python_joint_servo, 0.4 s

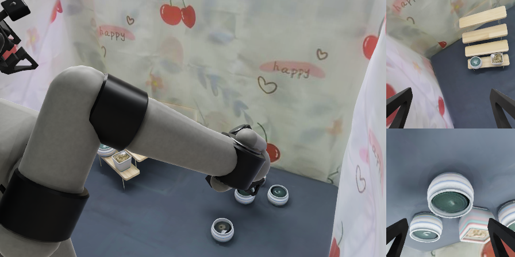R joints -46 35 -60 -67 -57 -18 -54, 532 -240 72, 23 -18 -96, 60 80 0, 89. L joints -152 100 -117 -134 89 56 7, 272 257 492, 76 2 -65, -31 -86 -39, 89. Camera -208 -458 818, 71 39 -58, 48 -88 0
right.servo_j([-0.807, 0.616, -1.044, -1.177, -0.989, -0.306, -0.946])
right.gripper.move(0.089)
left.servo_j([-2.658, 1.752, -2.040, -2.347, 1.557, 0.982, 0.125])
left.gripper.move(0.089)

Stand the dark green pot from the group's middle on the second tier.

right.servo_j([-0.725, 0.448, -0.937, -0.919, -1.160, -0.379, -0.838])
right.gripper.move(0.090)
left.gripper.move(0.090)
